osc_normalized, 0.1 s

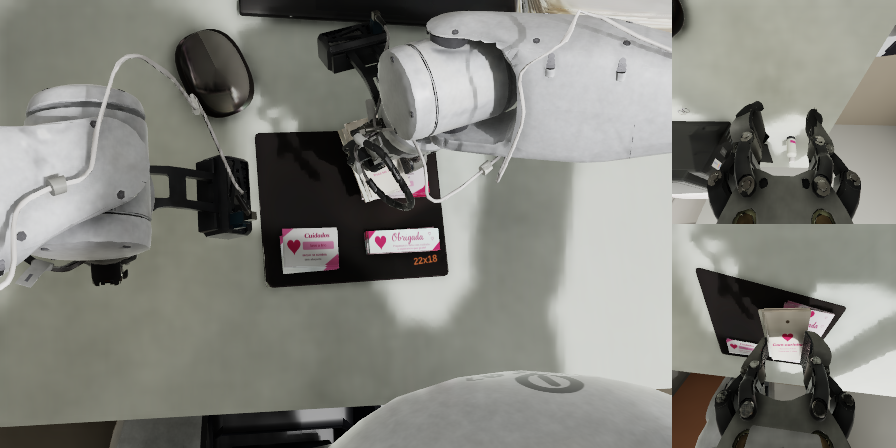R 367 -32 62, 1 -1 -100, 31 -95 2, 47. L 268 250 133, 0 0 -100, -100 -5 0, 54. Camera 152 198 873, 16 -21 -96, -4 -98 21

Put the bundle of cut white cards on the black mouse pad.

[-0.028, 0.119, -0.046, 0.016, 0.009, -0.101, 0.99, 0.000, 0.000, 0.000, 0.000, 0.000, 0.000, 0.09]
